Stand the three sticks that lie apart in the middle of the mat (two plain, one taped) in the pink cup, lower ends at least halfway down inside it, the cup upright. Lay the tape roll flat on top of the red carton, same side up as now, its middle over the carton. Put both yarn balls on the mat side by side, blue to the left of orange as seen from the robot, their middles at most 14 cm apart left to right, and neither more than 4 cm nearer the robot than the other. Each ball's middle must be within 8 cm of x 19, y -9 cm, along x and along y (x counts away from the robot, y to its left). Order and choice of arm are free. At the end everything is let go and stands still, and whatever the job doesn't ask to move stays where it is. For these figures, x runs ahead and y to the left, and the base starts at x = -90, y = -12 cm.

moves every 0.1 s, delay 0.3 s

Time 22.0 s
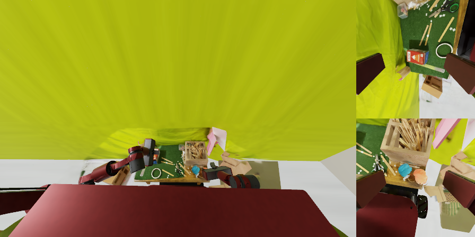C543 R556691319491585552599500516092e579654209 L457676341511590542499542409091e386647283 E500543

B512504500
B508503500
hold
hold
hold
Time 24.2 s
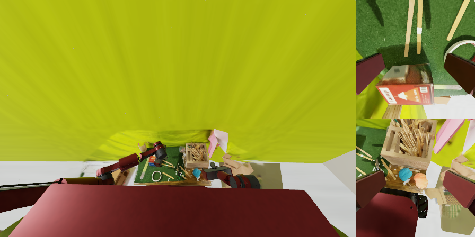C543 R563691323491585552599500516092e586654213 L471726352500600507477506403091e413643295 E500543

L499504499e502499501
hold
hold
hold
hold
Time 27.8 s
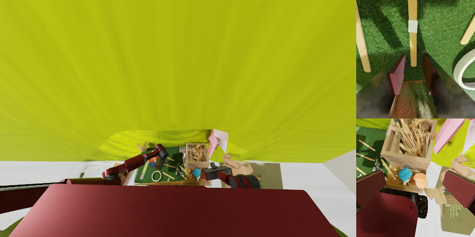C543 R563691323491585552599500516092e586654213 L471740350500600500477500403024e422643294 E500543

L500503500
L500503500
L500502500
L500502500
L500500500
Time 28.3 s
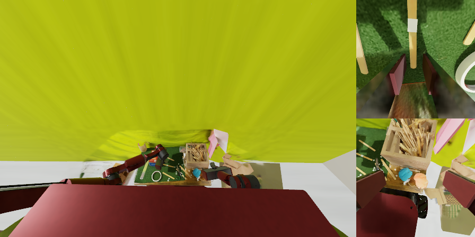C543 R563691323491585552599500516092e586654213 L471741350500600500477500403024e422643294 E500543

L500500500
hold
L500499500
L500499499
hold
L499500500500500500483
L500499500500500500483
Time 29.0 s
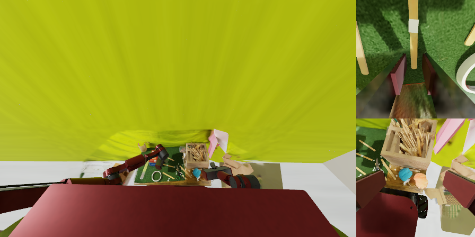C543 R563691323491585552599500516092e586654213 L471741350500600500477500403023e422643294 E500543

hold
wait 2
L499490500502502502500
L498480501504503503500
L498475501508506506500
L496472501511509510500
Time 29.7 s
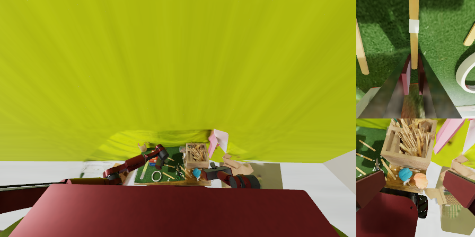C543 R563691323491585552599500516092e586654213 L471740350500600500476500403009e422643293 E500543

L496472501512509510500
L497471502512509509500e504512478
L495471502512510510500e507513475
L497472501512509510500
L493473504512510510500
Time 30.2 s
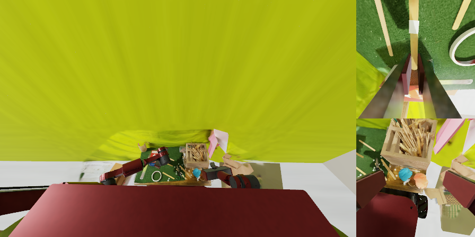C543 R563691323491585552599500516092e586654213 L469726352487597520462513408009e418647289 E500543

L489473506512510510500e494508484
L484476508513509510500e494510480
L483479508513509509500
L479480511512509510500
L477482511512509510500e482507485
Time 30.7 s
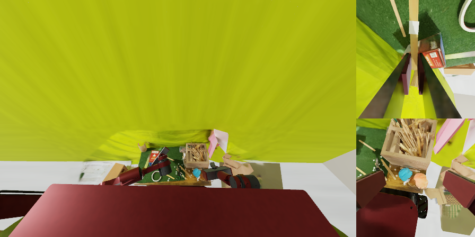C543 R563691323491585552599500516092e586654213 L465710355476586545443525422009e417651280 E500543

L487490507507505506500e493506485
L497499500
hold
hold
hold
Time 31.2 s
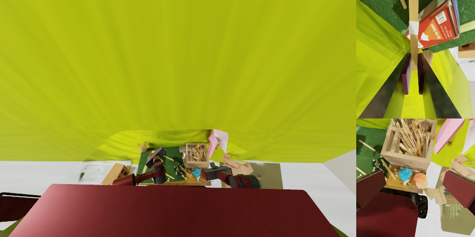C543 R563691323491585552599500516092e586654213 L457703359472573563429529435009e409654274 E500543

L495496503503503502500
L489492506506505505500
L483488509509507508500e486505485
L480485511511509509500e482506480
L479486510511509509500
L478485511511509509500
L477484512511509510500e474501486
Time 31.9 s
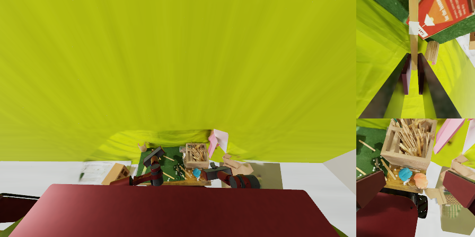C543 R563691323491585552599500516092e586654213 L452698362472563573422529445009e404655272 E500543

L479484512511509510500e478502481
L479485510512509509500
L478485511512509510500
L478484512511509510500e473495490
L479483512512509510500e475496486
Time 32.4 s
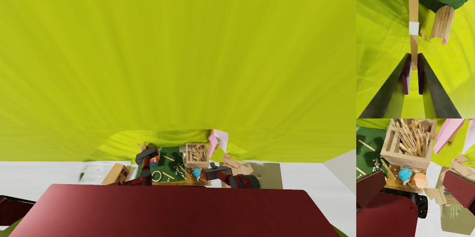C543 R563691323491585552599500516092e586654213 L441689369477540589409524466009e389655266 E500543

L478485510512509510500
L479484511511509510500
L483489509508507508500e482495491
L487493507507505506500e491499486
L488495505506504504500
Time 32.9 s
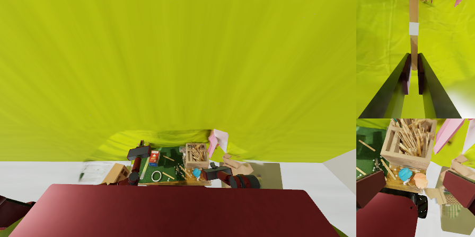C543 R563691323491585552599500516092e586654213 L430680375489516598402513487009e374651263 E500543

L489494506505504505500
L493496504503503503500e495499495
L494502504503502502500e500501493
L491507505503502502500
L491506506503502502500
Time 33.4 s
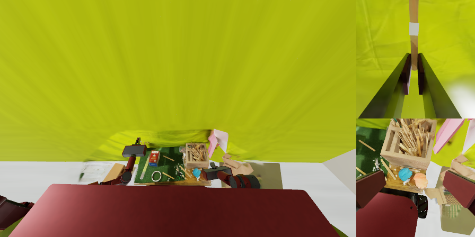C543 R563691323491585552599500516092e586654213 L423676379497503600400504497008e366648262 E500543

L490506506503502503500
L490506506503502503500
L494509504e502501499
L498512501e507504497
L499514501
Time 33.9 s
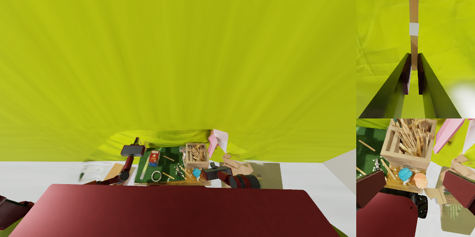C543 R563691323491585552599500516092e586654213 L419680382501498600400501501009e365648263 E500543

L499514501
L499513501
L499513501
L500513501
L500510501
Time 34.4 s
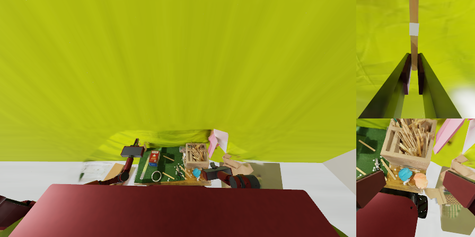C543 R563691323491585552599500516092e586654213 L417686383501497600400500501009e367648264 E500543

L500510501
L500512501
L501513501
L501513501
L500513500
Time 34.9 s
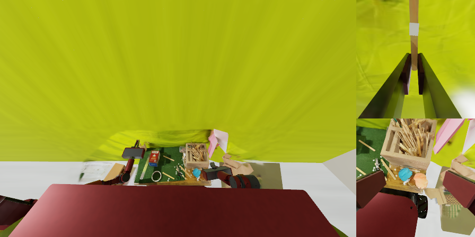C543 R563691323491585552599500516092e586654213 L417693383501497600400500501009e370649266 E500543

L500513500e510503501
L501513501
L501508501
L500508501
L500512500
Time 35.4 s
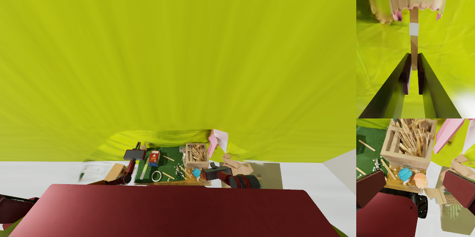C543 R563691323491585552599500516092e586654213 L417701383502497600400500502009e376651268 E500543

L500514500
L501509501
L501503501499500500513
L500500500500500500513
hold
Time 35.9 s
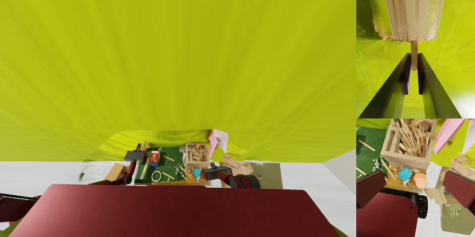C543 R563691323491585552599500516092e586654213 L417707384501497600400500501009e380651271 E500543

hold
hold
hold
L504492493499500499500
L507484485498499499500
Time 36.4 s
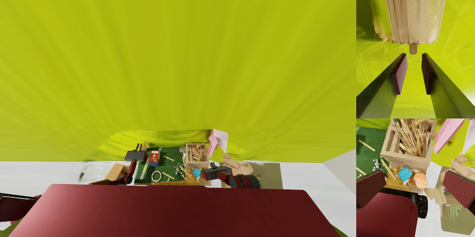C543 R563691323491585552599500516092e586654213 L417707384501497600400500501021e381651271 E500543

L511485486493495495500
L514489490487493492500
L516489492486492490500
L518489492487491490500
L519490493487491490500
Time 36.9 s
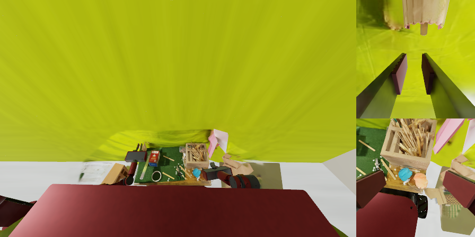C543 R563691323491585552599500516092e586654213 L421701380497504600400504497021e378653262 E500543

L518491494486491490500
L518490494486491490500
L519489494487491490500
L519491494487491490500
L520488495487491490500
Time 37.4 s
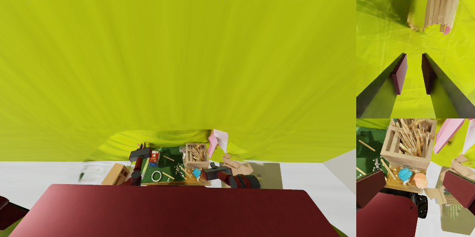C543 R563691323491585552599500516092e586654213 L430695376484532593404517478021e389657252 E500543

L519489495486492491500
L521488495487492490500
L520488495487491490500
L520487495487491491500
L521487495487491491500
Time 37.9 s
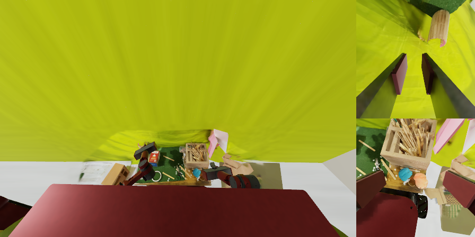C543 R563691323491585552599500516092e586654213 L440689373477558578413524457021e409659254 E500543

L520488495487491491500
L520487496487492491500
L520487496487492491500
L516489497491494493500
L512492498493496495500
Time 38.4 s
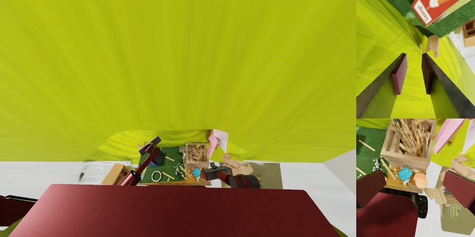C543 R563691323491585552599500516092e586654213 L450683369477579557426524437021e431654264 E500543

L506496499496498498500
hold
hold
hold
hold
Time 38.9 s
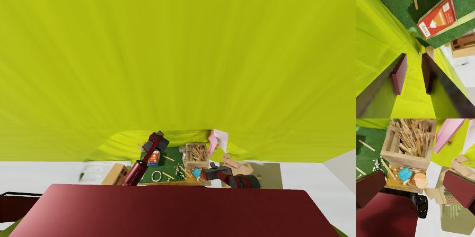C543 R563691323491585552599500516092e586654213 L457678368481588544434521428021e442648272 E500543

L503503501500501499500e499500500
L513511505499502498500e496500505
L526521508498504496500e494498512
L535530509496505495500e491497516
L537540506494504494500e490495521
L535548502492503493500e488494523
L529553496489500492500e487492526
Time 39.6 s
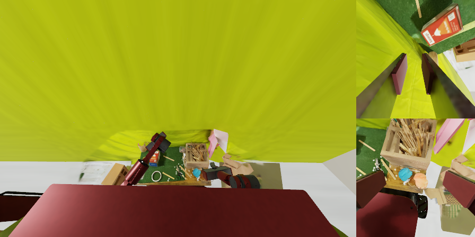C543 R563691323491585552599500516092e586654213 L464686370486590542432522430021e440647275 E500543

L520557491487496493500e486490528
L509557486486493494500e486489527
L497553484486490495500e486489525
L487547484487487497500e487489523
L482538487489486498500e489489521
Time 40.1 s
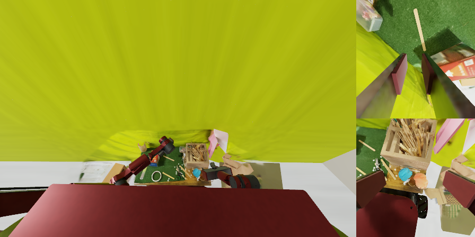C543 R563691323491585552599500516092e586654213 L480714367498597523436516425021e434644287 E500543

L481529491491487499500e491490517
L483521494494489500500e493492513
L490511497497493500500e495495508
L496504499e498498503
hold
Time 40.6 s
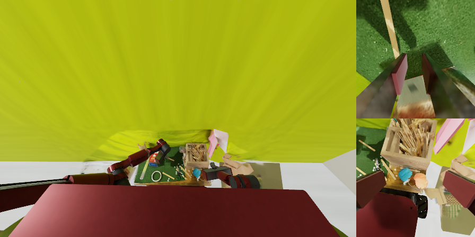C543 R563691323491585552599500516092e586654213 L473736360500600502456502410021e428638298 E500543

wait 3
B501496500
B501491500
B501486500
B501482500
B501481500
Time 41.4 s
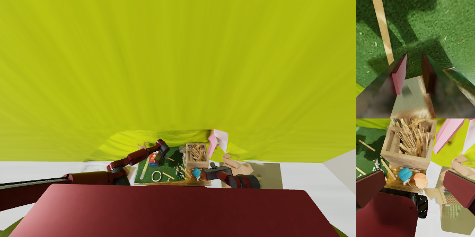C543 R564691323491585552599500516092e587654213 L471738360500600500459500409021e428637300 E500543

B501481500
B501481500
B501482500
B501482500
B501482500
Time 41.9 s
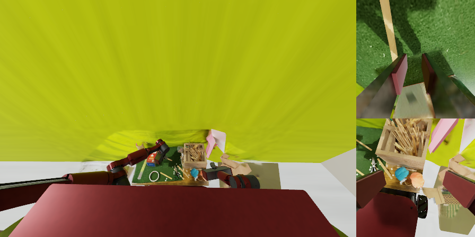C543 R557692318492585552599500516092e580655207 L465739354500600500459500409021e421638295 E500543

B501481500
B501481500
B501481500
B501481500
B502481500
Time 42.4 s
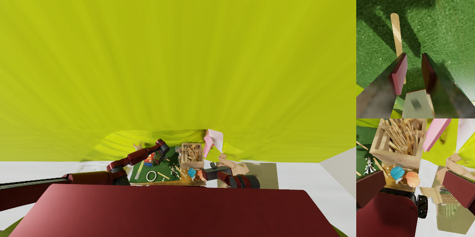C543 R558689322492585552599500515092e580653212 L465737360500600500459500409021e421636300 E500543

B502481500
B502481500
B501486500
B501491500
hold
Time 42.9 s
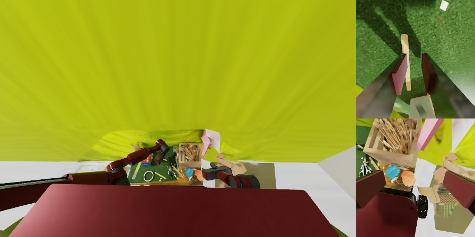C544 R556692318492585552599500516092e579655207 L464739355500600500459500409021e420638295 E500543

hold
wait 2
L507500499e503497503
L518500498e509491508
L519499499e511490509
L509499501e505495505
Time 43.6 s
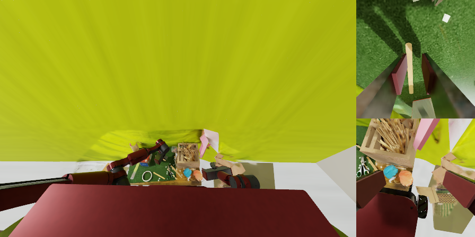C544 R556691318493585552599500514092e576655207 L465739356500600500458500409021e420637298 E500543

L502499501
hold
hold
hold
hold
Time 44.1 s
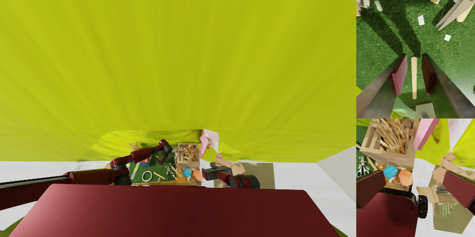C544 R556691318493585552599500514092e576655207 L470738356500600500457500410021e423634301 E500543

L499500500
L498500501
L498500501
L498500501
L497500501
L497500501
L498500501
L498500501
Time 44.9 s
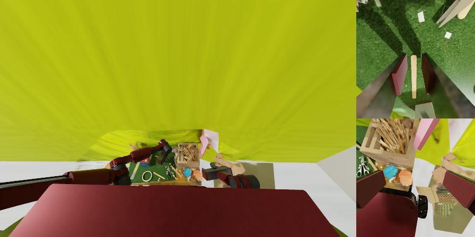C544 R556691318493585552599500514092e576655207 L469739356500600500458500409021e422634301 E500543

hold
L499501500
L499502500
L500502500
L500502500
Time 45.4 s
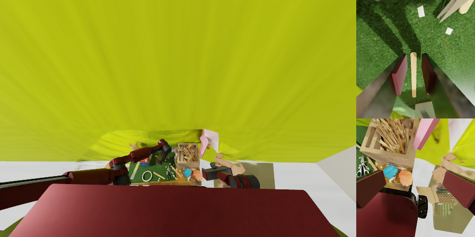C544 R556691318493585552599500514092e576655207 L468739356500600500458500409021e422634301 E500543

L500502500
hold
L501501500
L500502501
L500502501
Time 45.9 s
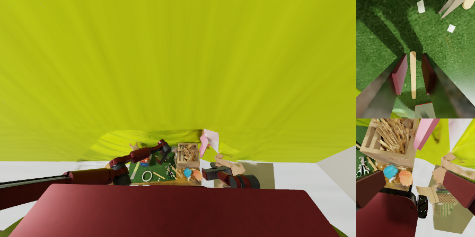C544 R556691318493585552599500514092e576655207 L468740356500600500458500409021e422634301 E500543

L500502500
L500502500
hold
L501501500
L500502500
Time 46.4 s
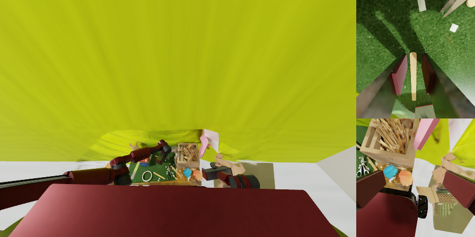C544 R556691318493585552599500514092e576655207 L468741357500600500458500409021e423634301 E500543

L500502500
L500502500
L500502500
L500500500
L500500500
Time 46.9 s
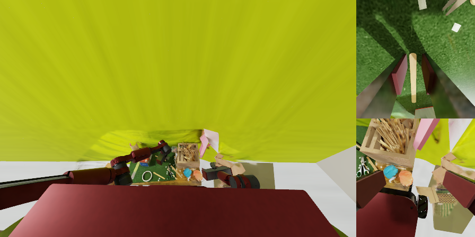C544 R556691318493585552599500514092e576655207 L468742357500600500458500409021e424633302 E500543

hold
hold
L500500500500500500486
L500500500500500500486
hold
hold
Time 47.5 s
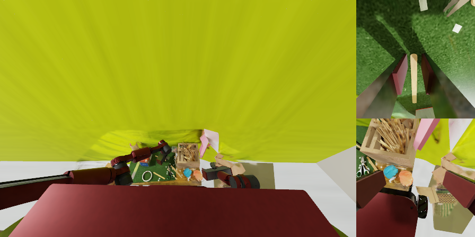C544 R556691318493585552599500514092e576655207 L468742357500600500457500410015e423633302 E500543

hold
L499490500501498498500
L499479501503496496500
L496475500505492492500
L495473499507489489500
L496471501508488488500
L495472499508488488500
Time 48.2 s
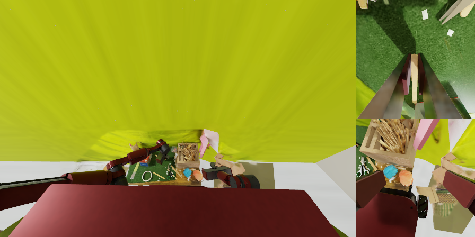C544 R556691318493585552599500514092e576655207 L469736357506600504462505408009e416638298 E500543

L493471500508489488500
L492471501508489488500
L488474502508488488500
L484476502508488488500
L480480503507488488500
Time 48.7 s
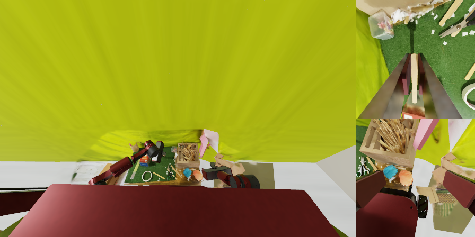C544 R556691318493585552599500514092e576655207 L467719358526594521487525404009e397650282 E500543

L477483504507488488500
L484489503505493492500
L492497500502497497500
L495498501501498498500
L496498501501498498500
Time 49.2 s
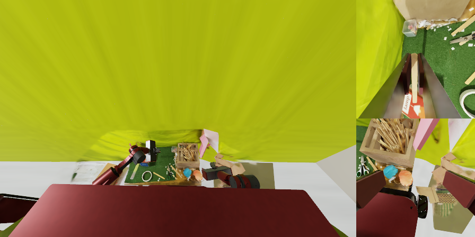C544 R556691318493585552599500514092e576655207 L458707361540583540515538408009e386655266 E500543

L497498501501498498500
L496498500501498498500
L497498501
L497499500501499499500
L497499501
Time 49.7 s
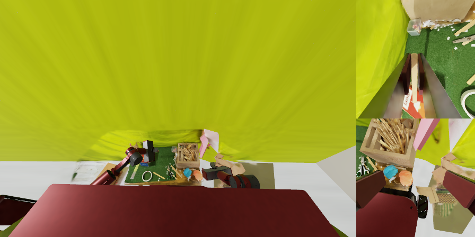C544 R556691318493585552599500514092e576655207 L455706362541580544520539410009e384656263 E500543

L498500500501499499500
L498499500
L498499500500498499500
L498499501
L497499501501499499500
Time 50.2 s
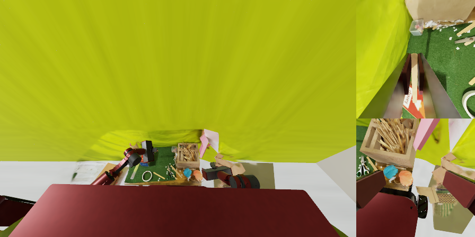C544 R556691318493585552599500514092e576655207 L454705362542578546522540411009e383656261 E500543

L498498500
L498499500500499499500
L498499501501499498500
L498499500
L498499500
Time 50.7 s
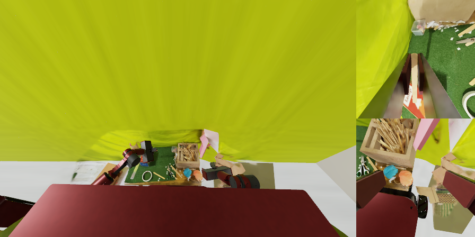C544 R556691318493585552599500514092e576655207 L452705362542577548525541412009e382657259 E500543

hold
hold
hold
hold
L495498501502496497500
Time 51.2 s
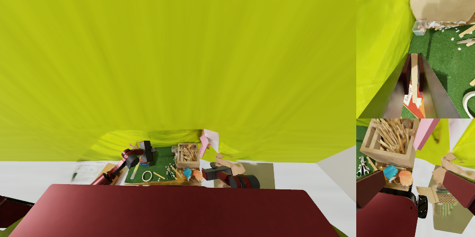C544 R556691318493585552599500514092e576655207 L452704362543576549526541413009e381657258 E500543

L489496503504494495500
L491497502503495496500
L491497502503495496500
L488496502504494495500
L487496502504494495500
L488496503504494495500
L488495503504493495500
